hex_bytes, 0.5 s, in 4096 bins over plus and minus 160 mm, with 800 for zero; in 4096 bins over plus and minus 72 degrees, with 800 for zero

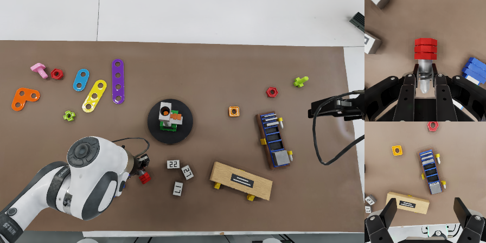R 367 433 84, -1 100 0, 100 1 -8, 88. L -149 723 -76, 15 96 -22, -83 1 -56, 24. Camera 765, 2 99 16, 100 -2 0

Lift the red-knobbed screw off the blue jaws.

8008008008008008000008007FF80F800800800FFF
